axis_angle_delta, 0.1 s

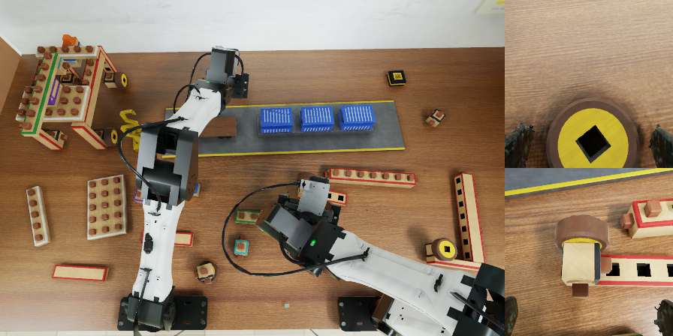R 247 -87 77, 68 -18 -71, -22 -98 4, 89. L 638 112 21, 70 -9 -71, -13 -99 0, 75. Camera 60 36 785, 36 1 -93, 0 -100 -1

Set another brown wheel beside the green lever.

right position: 0.0 0.0 0.0; gripper: 8.9
left position: 0.0 -0.1 0.0; rotation: 0.35 0.46 -0.81 0.5; gripper: 7.0
